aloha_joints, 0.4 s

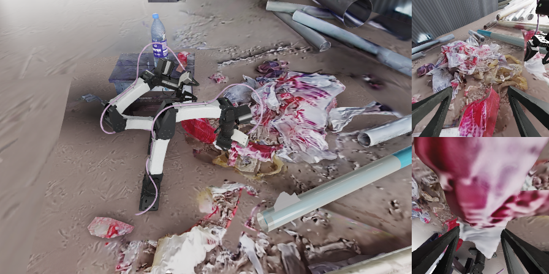R joints 17 106 98 -74 -13 42, 351 -26 181, 6 25 -97, -40 -88 -26, 65. L joints 41 32 50 -46 40 34, 213 214 313, 93 -5 -37, -14 -96 -23, 89. Camera 214 -970 1075, 3 74 -67, 100 -5 -1
[0.720, 0.562, 0.865, -0.811, 0.706, 0.593, 0.99, 0.294, 1.851, 1.706, -1.289, -0.225, 0.730, 0.73]

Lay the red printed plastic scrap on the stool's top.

[0.475, 0.539, 0.752, -0.610, 0.538, 0.512, 1.00, 0.294, 1.851, 1.706, -1.289, -0.225, 0.730, 0.61]
